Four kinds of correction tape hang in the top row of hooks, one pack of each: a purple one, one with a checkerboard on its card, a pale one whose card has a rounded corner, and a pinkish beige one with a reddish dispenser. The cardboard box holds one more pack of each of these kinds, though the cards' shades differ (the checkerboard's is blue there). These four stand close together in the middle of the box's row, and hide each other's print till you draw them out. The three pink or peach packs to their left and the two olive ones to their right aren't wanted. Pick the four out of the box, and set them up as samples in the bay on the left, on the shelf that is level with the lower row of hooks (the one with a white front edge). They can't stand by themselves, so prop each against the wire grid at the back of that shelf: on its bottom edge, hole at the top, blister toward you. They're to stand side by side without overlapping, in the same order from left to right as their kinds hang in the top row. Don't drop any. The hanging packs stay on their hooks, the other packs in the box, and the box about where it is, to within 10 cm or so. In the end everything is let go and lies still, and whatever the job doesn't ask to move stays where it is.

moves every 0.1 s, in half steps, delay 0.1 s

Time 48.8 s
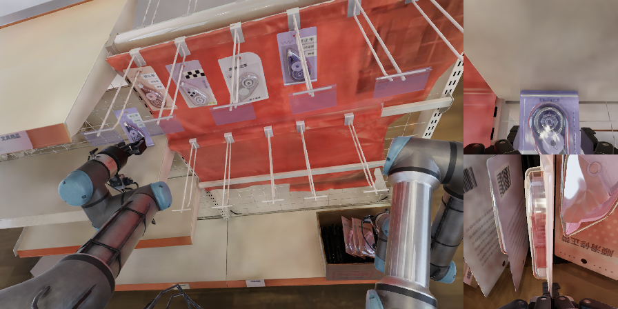C551 R582818376507587549401500515002 L373655401500549587400499501070

R500486500 L499492494
R500488500501500502498 L499494496
R500488500 L499496496
R500490500 L499496496
R500492502 L499498498
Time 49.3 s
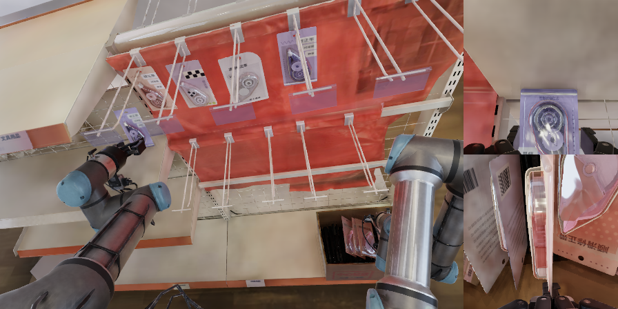C551 R581816376506587549401498515002 L373654400500549587400498501070

R500494502
R501496502
R502496500
hold
hold
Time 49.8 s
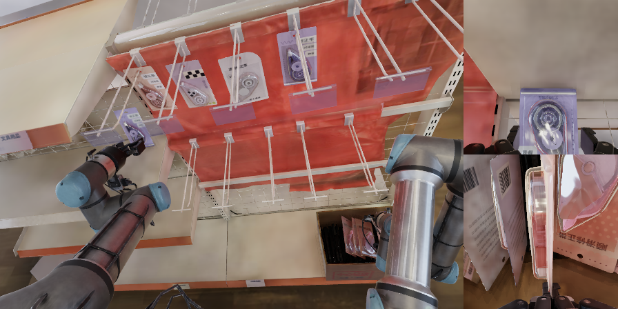C551 R581815376506587549401498515002 L373654399500549587400498501070

hold
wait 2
R509472498501500513498
R520444494505500524498
R540410489504500534498
R555386484507500539498
